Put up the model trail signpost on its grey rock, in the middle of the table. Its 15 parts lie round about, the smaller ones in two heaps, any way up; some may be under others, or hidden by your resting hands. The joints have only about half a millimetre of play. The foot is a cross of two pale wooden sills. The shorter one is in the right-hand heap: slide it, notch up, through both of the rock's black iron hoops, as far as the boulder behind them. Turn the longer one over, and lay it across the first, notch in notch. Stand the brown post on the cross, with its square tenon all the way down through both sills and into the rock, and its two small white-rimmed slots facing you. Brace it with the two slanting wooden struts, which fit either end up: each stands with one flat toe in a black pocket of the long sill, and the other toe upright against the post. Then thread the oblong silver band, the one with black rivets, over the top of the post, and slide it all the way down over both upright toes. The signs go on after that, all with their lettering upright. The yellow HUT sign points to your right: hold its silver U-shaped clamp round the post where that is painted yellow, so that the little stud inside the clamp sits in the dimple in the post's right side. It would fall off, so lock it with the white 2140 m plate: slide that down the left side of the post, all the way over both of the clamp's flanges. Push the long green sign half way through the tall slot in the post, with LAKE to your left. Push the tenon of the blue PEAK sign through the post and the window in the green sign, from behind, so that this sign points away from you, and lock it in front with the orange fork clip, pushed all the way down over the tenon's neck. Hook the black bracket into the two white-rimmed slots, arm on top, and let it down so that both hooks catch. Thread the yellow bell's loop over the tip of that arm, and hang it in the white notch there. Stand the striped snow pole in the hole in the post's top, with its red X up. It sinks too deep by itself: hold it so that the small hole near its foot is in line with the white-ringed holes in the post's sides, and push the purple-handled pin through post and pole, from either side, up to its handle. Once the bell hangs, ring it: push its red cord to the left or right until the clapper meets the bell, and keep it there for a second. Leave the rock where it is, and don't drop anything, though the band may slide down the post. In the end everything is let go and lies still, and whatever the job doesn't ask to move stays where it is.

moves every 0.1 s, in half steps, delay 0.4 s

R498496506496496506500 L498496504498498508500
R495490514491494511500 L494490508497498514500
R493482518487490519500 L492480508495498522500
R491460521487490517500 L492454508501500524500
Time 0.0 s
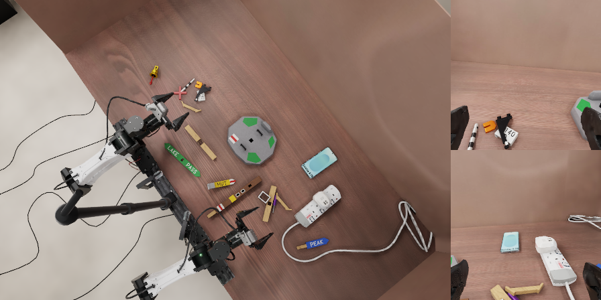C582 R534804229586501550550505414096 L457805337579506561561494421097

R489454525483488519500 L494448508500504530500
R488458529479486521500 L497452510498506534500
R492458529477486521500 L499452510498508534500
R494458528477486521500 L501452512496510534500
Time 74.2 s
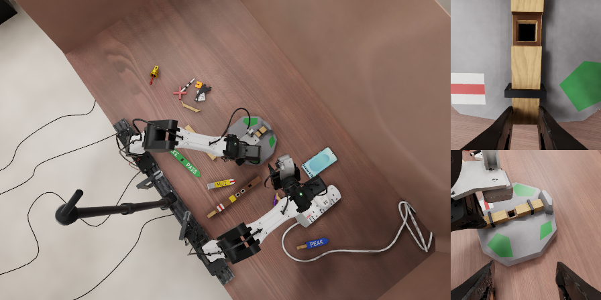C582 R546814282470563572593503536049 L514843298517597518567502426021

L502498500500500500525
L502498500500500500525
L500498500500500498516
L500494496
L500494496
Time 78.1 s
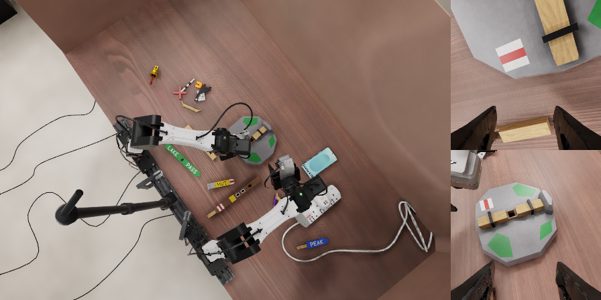C582 R546814282470563572593503536049 L499834302507598519530516406050

L453504517501554524500
L453504515501554524500
L453504515501554524500
L453506513499554524500
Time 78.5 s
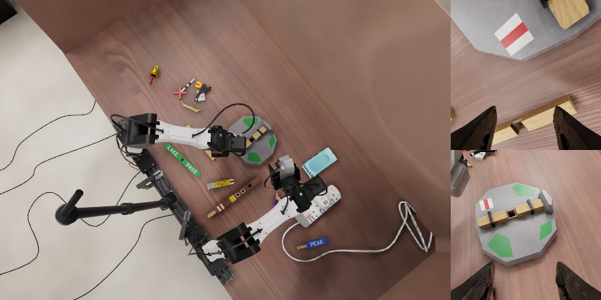C582 R546814282470563572593503536049 L493835304502598519504519402050

L453506515499554524500
L451506515497554526500
L453504513497554526500
L453504513495554524500
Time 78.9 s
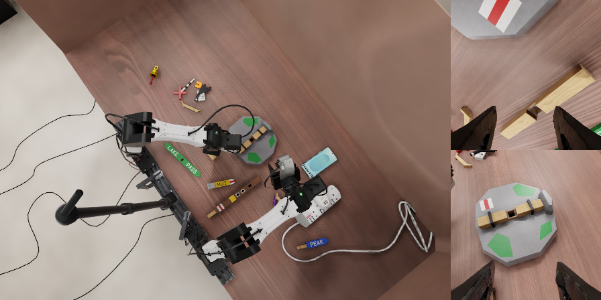C582 R546814282470563572593503536049 L486835306497598519478518404050

L455506511495552522500
L457506510495550522500
L462510508495542520500
L466514508495534518500
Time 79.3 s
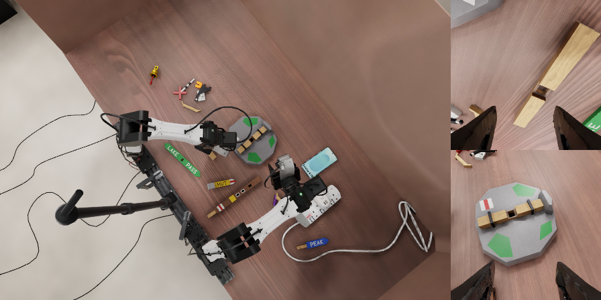C582 R546814282470563572593503536049 L479835308491598519453513413050

L476512507497524514500
L482514505499516510500
L486516505498512508500
L486518505498510508500
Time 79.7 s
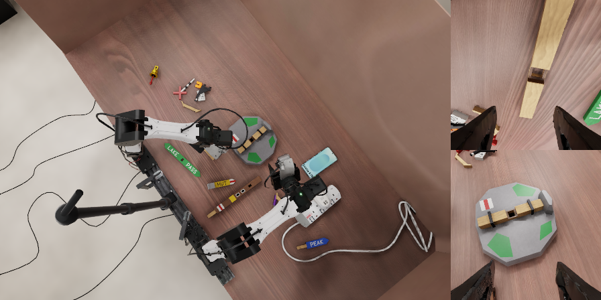C582 R546814282470563572593503536049 L473836309487597519434506425050

L490518505498510506500
L490520505498510506500
L490518505498508506500
L492512504498506504500
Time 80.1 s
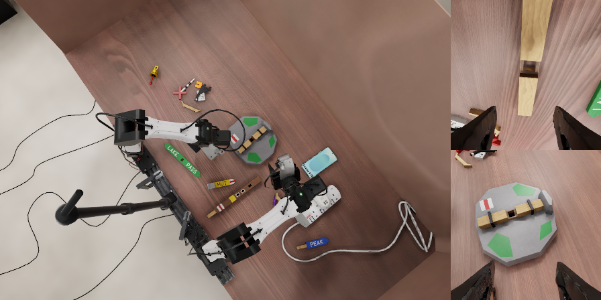C582 R546814282470563572593503536049 L470838310484597519428502430050

L496508502
L496506502
L498506502
L498506502
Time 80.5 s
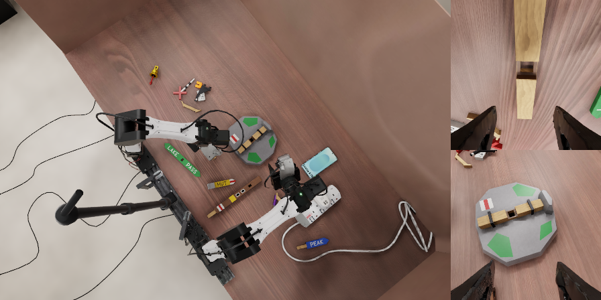C582 R546814282470563572593503536049 L469840310484597519426501433050

L498504500
L498504500
L498504500
hold
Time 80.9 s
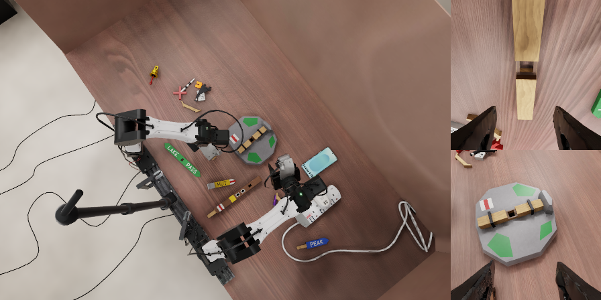C582 R546814282470563572593503536049 L469840310483597519425501433050

hold
hold
hold
hold
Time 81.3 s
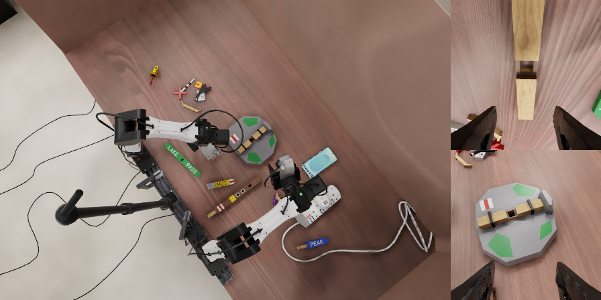C582 R546814282470563572593503536049 L469840311483597519425500434050

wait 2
L498514500
L498524502
L494530502
L494530502
L494528502502500502500
L496526504
L496516504
L496514504
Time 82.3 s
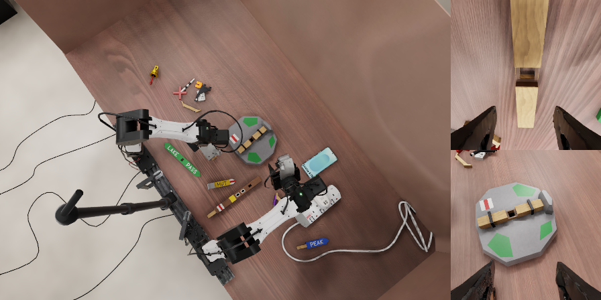C582 R546814282470563572593503536049 L469844311483597519425500434050

L498514504
L498512504
L496512504
L498512504
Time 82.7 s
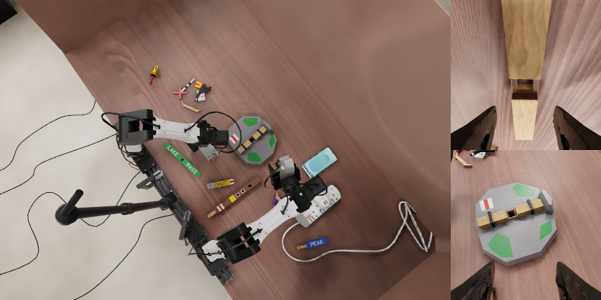C582 R546814282470563572593503536049 L468848311483597519425500434050

L498514504
L498512504
L498508504
L498504502
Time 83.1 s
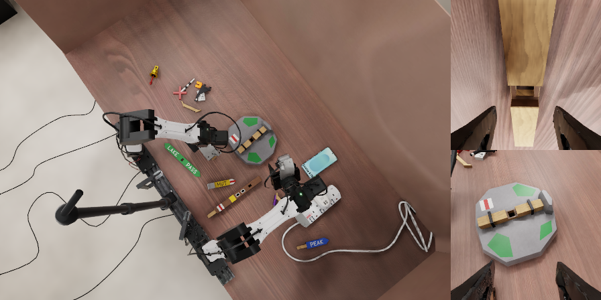C582 R546814282470563572593503536049 L468850311483597519425500433050

hold
hold
hold
hold
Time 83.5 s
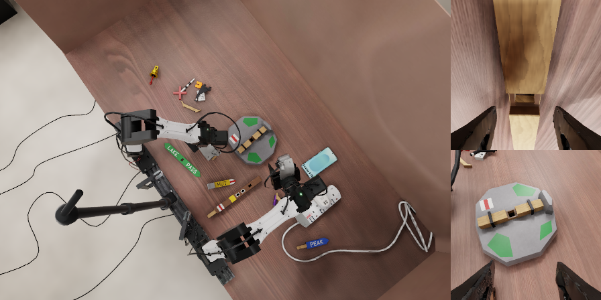C582 R546814282470563572593503536049 L468851312483597519425500433050

L500500502500502502461
L500500502500502502461
L502500500500500500481
L502500500500500500490
L502500500500500500490
L500500500500500500490
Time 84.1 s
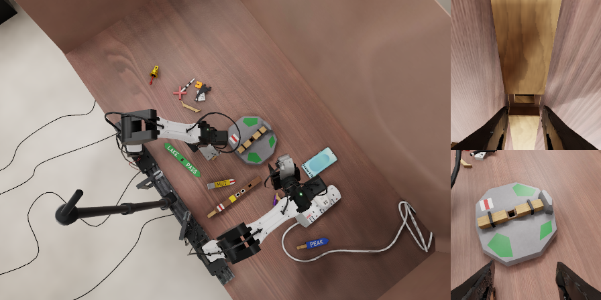C582 R546814282470563572593503536049 L468852312483596520425500434026

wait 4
R474480497502498504500 L518478499500500492490
R446462495504496508500 L534456500499500484490
R431440492509498510500 L532444498497500486490
R427416490513500511500 L526434495495500486490
R438424495513498511500 L522442493495498488490
R438430493511498515500 L523448485489498487490
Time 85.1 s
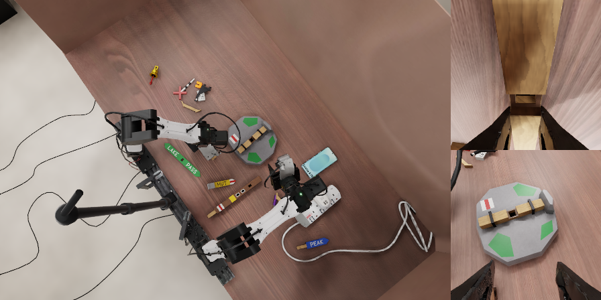C582 R545814281469563571593505536049 L468852312483596520425500434022

R431436490511498517500 L523450477481498487490
R427430488513500517500 L522448471475498485490
R421422486515500517500 L528452462469498484490
R419422482513498519500 L532458456465498482490
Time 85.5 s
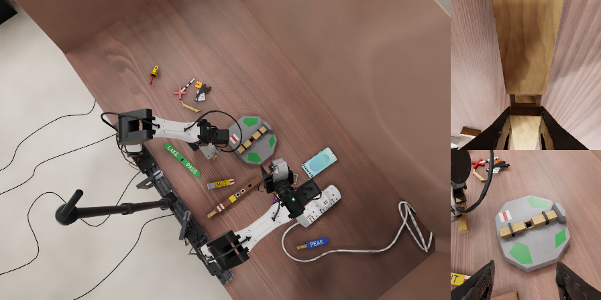C582 R537805279467559574593508535049 L469846312483597520425500434022

R419428480511498521500 L531462452463498482490
R419432480513498521500 L531460450461498482490
R417434479513498521500 L533456448459500482490
R419440480511496521500 L535454450459500480490
